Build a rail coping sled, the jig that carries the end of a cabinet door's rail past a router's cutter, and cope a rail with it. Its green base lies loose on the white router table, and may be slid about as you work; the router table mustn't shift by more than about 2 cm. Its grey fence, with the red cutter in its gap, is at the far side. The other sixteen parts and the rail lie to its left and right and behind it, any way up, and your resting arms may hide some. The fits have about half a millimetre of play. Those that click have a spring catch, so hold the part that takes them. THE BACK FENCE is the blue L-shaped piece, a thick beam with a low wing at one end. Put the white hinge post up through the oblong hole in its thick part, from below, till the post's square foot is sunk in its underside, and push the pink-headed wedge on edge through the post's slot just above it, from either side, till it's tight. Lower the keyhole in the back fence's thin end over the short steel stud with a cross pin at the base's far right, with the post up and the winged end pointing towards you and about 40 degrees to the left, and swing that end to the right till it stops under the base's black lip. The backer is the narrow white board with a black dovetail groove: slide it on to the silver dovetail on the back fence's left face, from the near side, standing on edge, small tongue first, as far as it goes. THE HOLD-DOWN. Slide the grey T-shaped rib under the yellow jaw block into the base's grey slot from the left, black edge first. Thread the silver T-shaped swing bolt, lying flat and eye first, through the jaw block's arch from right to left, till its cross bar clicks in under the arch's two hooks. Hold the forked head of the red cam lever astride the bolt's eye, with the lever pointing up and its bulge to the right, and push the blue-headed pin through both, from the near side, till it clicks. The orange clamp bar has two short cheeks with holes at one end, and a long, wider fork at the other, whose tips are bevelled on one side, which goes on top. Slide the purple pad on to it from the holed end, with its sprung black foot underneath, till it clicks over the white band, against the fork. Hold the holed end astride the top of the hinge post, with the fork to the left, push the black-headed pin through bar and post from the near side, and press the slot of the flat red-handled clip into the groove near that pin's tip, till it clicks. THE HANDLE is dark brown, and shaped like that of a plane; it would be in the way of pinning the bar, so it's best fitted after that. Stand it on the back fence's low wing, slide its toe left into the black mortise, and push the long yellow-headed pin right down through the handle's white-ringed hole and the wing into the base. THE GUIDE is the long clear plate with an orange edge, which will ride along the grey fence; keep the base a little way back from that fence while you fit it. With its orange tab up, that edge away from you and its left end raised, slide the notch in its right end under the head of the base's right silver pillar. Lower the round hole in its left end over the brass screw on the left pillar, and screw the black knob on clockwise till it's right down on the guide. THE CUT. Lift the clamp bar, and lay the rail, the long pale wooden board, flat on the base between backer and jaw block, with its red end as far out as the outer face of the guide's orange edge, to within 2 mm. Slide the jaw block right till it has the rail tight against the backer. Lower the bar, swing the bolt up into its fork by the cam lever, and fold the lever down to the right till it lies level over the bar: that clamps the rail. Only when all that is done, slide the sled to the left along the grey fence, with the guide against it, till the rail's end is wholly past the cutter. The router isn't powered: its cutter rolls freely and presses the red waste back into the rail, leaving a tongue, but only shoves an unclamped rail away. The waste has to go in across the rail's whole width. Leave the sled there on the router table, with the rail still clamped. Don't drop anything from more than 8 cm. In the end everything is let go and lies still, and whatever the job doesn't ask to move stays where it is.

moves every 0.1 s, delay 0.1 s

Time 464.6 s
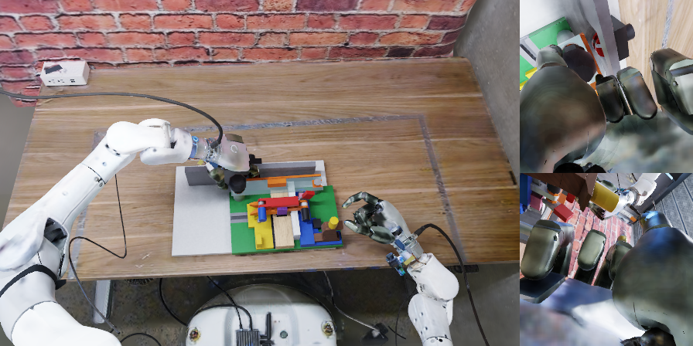C561 R553733352413451496504500400029e589727246 L486751385502600499586499550063e402680309

L499502495500481500500
L500502494500481499500
L500502495499481499500
L501502495499481500500
